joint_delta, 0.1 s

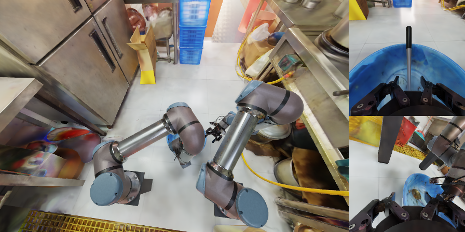R joints 64 -26 101 -114 -75 -24, 405 -250 197, -55 56 -62, 30 83 47, 88. L joints 31 -12 109 -206 -65 -230, 488 -59 132, 51 -4 -86, -7 -100 0, 69. Camera 57 -10 1208, 49 8 -87, 10 -99 -4

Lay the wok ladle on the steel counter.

L511521470503496513491
